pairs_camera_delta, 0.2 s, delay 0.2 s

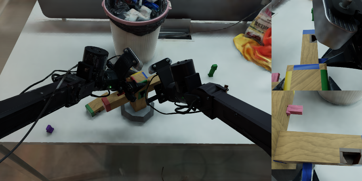R 78 -4 717, -38 -8 92, 87 -38 32, 10. L 9 -36 674, 75 -7 65, 50 71 -50, 48. Camera 716, 2 -58 -81

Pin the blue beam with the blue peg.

R: position x=+0 y=+1 z=+0 rotation rx=-0.1 ry=+0.4 rz=+0.4 grip=+27 | L: position x=+0 y=+0 z=+0 rotation rx=+0.0 ry=-0.1 rz=+0.0 grip=-14
